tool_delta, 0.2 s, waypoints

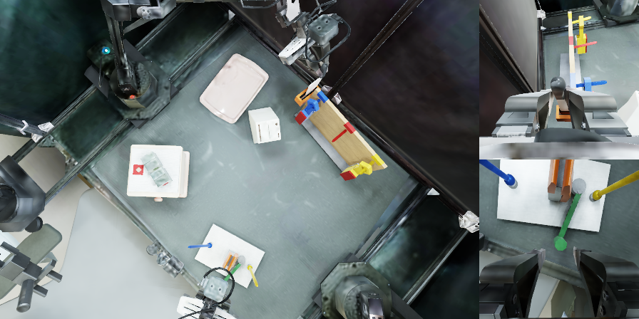R -60 802 -265, 19 96 23, 93 -10 -35, 34. L 217 659 329, 57 58 -58, -76 10 -64, 11. Camera 885, 0 99 14, 100 0 0

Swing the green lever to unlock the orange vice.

R500500500500500500501 L493501506500500501489
